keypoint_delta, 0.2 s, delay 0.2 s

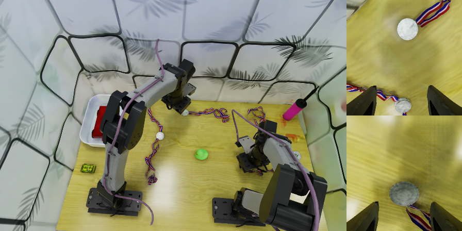R 314 842 244, 0 100 0, 95 0 32, 51. L 28 773 468, 8 99 10, 77 0 -64, 50. Camera 879, 1 87 49, 100 -2 0

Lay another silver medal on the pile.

R500500500496500498504500501 L536562541491500470524501510
